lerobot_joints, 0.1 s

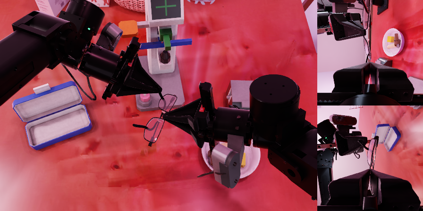R joints 34 69 43 4 -36 -92, 244 -16 232, 28 91 -30, -28 -22 -93, 2. L joints -23 107 90 -52 65 -31, 307 10 221, -20 -90 -40, -5 41 -91, 0. Camera 0 0 711, 48 1 -88, 2 -100 0
{"right_j1.pos": 33.6, "right_j2.pos": 69.2, "right_j3.pos": 43.3, "right_j4.pos": 3.8, "right_j5.pos": -35.6, "right_j6.pos": -92.1, "right_grip.pos": 3, "left_j1.pos": -23.1, "left_j2.pos": 106.6, "left_j3.pos": 89.9, "left_j4.pos": -51.7, "left_j5.pos": 64.8, "left_j6.pos": -31.4, "left_grip.pos": 0}

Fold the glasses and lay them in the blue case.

{"right_j1.pos": 33.6, "right_j2.pos": 69.2, "right_j3.pos": 43.3, "right_j4.pos": 3.8, "right_j5.pos": -35.6, "right_j6.pos": -92.1, "right_grip.pos": 0, "left_j1.pos": -23.1, "left_j2.pos": 106.6, "left_j3.pos": 89.9, "left_j4.pos": -51.8, "left_j5.pos": 64.8, "left_j6.pos": -31.5, "left_grip.pos": 0}
